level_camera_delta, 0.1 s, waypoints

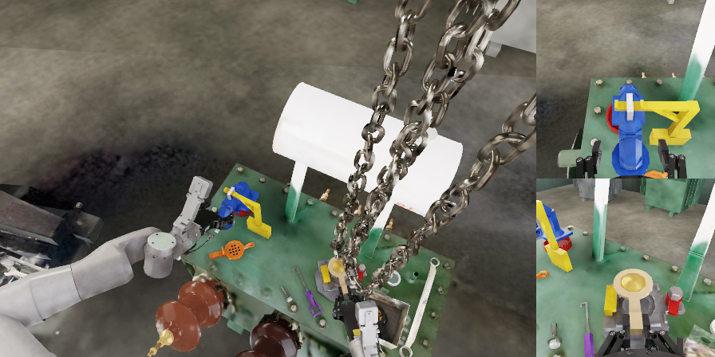R 196 989 255, -12 34 93, 99 -1 13, 14. L -134 938 464, 39 58 72, 89 -3 -46, 69. Camera 1107, 0 86 52, 100 0 0

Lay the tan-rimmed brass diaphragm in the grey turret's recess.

R506514498499499501486 L500500500500500500501
